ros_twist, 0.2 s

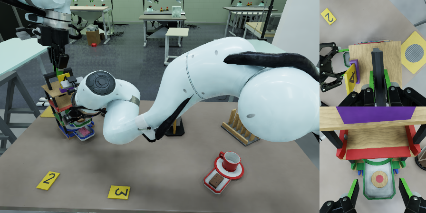R 481 324 113, 50 52 -70, 72 -69 0, 78. L 550 396 271, -17 18 -97, 69 73 1, 19. Camera -94 1 563, 83 1 -57, 1 -100 1

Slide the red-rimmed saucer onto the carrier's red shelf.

right_twist: {linear: {x: -0.124, y: -0.211, z: 0.030}, angular: {x: 0.01, y: 0.00, z: -0.46}}
right_gripper: {position: 0.078}
left_twist: {linear: {x: 0.000, y: 0.000, z: 0.000}, angular: {x: 0.00, y: 0.00, z: 0.00}}
left_gripper: {position: 0.000}
